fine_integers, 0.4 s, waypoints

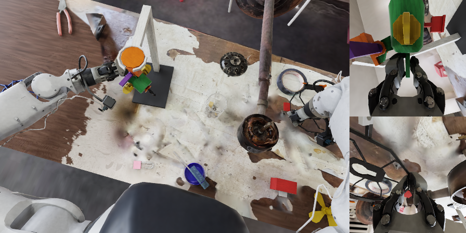R 511 -382 106, 0 -1 -100, -60 80 -1, 4. L 497 253 228, 60 -79 -16, 15 30 -94, 9. Camera 203 4 833, 27 7 -96, 26 -97 0
51065,-38214,10605,9902,-29785,134,390,49714,25261,22783,-3471,19946,-15317,868

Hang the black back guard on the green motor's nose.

49823,-34224,16357,9609,-30611,-2299,0,49735,25268,22800,-3496,19966,-15296,0
